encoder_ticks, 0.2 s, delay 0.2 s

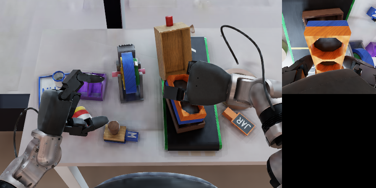R joints -47 -36 33 37 -100 -47 -55, 351 -79 90, 43 29 -85, -24 95 21, 55, tips -14 43 129, -16 108 126, -47 34 57. L joints -4 45 -25 -3 7 -24 35, 285 94 160, 25 -96 -14, 65 6 76, 72, tips 32 35 121, 34 118 127, 51 33 44. Camera -14 10 694, 51 1 -86, 3 -100 0
1517,1636,2423,2469,916,1517,1421,55,-14,43,129,-16,108,126,-47,34,57,2003,2564,1760,2017,2127,1779,2443,72,32,35,121,34,118,127,51,33,44

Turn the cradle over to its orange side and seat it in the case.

1492,1618,2540,2484,960,1586,1429,11,-14,44,129,-16,108,126,-47,34,57,2004,2565,1761,2017,2127,1779,2442,78,32,36,121,34,117,127,51,33,44
